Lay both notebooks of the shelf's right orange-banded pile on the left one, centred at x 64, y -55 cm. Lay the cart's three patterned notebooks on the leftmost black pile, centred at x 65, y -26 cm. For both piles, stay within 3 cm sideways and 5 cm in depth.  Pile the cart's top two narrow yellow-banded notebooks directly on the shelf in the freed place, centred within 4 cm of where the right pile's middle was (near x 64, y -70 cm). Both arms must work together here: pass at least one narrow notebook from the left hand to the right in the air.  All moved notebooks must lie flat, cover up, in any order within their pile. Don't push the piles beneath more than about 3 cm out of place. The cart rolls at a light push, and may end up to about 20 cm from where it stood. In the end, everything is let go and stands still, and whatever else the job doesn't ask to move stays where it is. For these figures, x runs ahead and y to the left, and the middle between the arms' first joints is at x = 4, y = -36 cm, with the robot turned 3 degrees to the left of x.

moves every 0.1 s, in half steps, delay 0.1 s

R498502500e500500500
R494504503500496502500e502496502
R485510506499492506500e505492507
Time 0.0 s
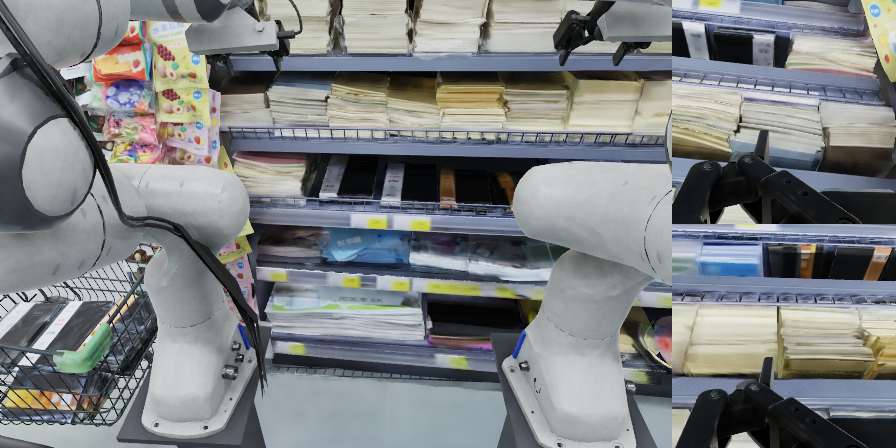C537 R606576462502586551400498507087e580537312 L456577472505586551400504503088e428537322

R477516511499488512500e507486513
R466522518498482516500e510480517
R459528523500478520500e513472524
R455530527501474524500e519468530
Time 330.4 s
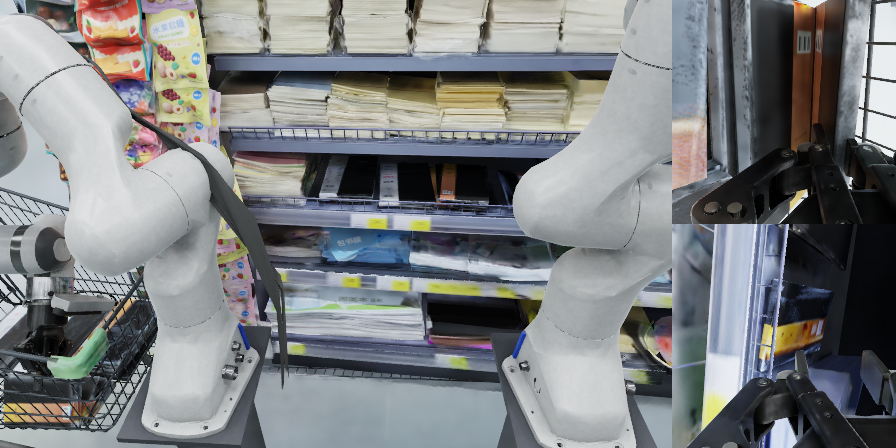C537 R612652479491550586495413550044e594511389 L338707390500570428482430431014e372549416

L504502502498498502487
L504500502
L504500500
L504500500
L504500500
L504500500
hold
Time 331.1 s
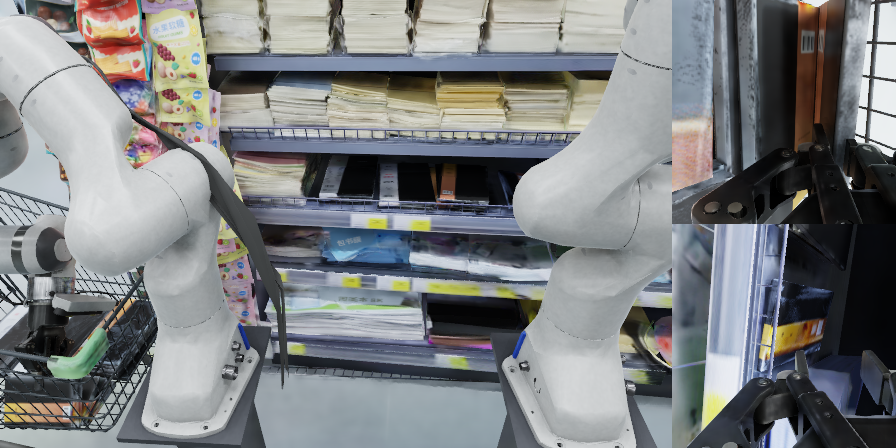C537 R612652479491550586495413550044e594511389 L338707390500570428482429431013e372549416

hold
hold
hold
hold
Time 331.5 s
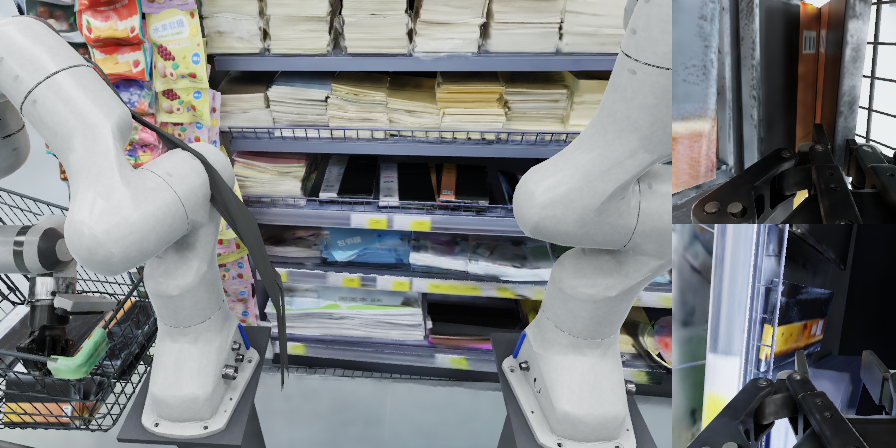C537 R612652479491550586495413550044e594511389 L339707390499569428483429432013e372550417

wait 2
L506474515
L510450533
L510450533
L503428543502508500490
L501410544506516501490
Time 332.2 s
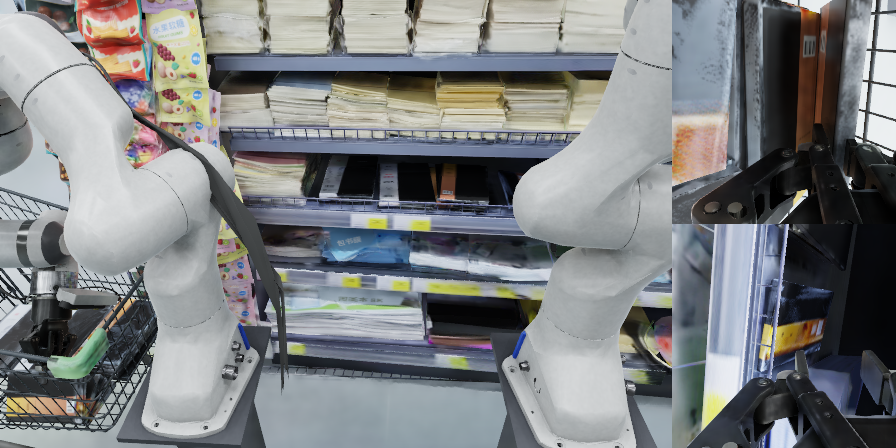C537 R612652479491550586495413550044e594511389 L340705393501569427485428432013e373548417

L501404538506518499490
L500392536508524499490
L496384534508528499490
L494378534510532499490
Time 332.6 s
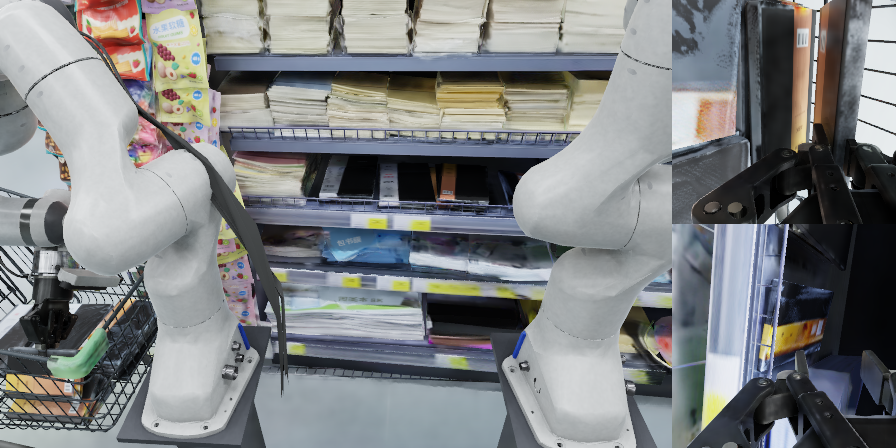C537 R612652479491550586495413550044e594511389 L339696400495571429483430431013e379540416

L490374531512538501490
L486374531512542501490
L487376529514546504490
L492406519510536501490
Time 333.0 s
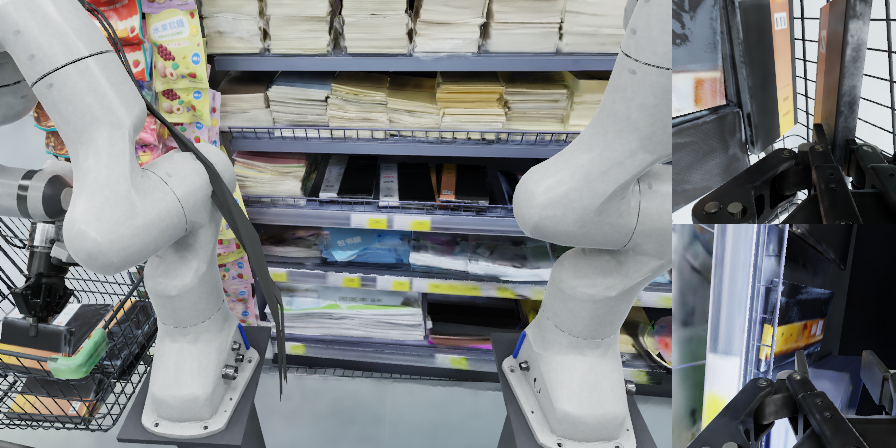C537 R612652479491550586495413550044e594511389 L337682406485574434475433430013e388529411

L499408522510538501490
L503408527508540501490
L502408530508544503490
L512400536505548507490
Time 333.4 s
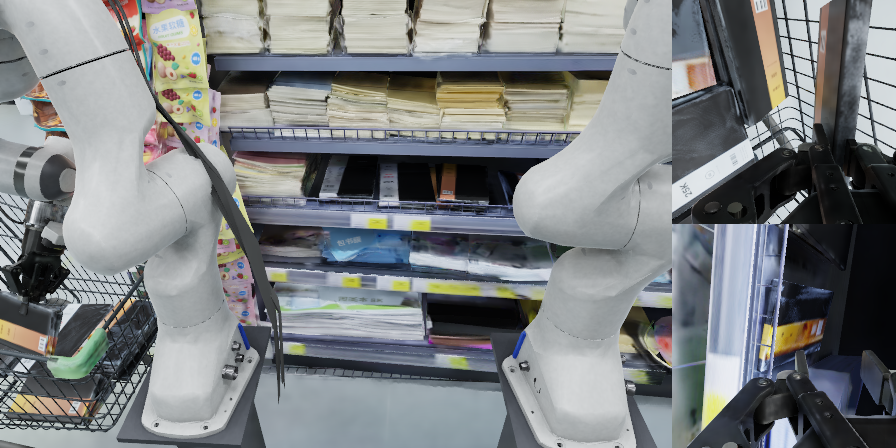C537 R612652479491550586495413550044e594511389 L335670410476576439467435432013e399521406

L522394537501550508490
L526402533499546508490
L536402533495546509490
L543402529489548511490
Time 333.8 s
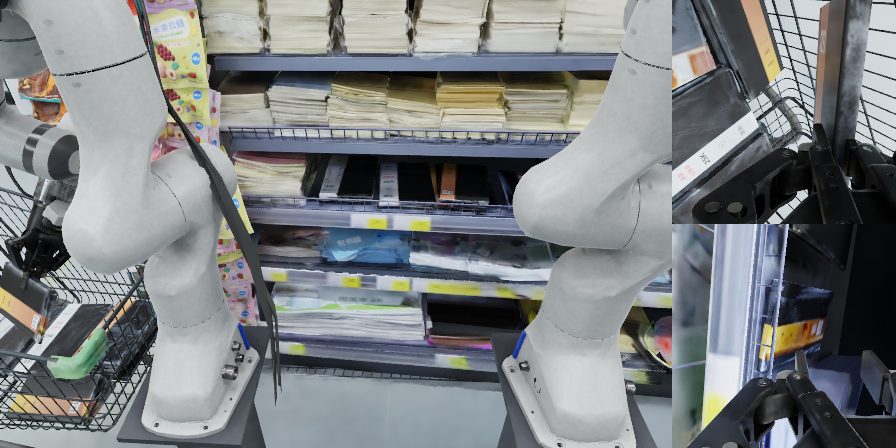C537 R612652479491550586495413550044e594511389 L337659416463575446458434437013e410515400

L542408523487546511490
L550410522484546514490
L556410523482546516490
L550422516484542514490
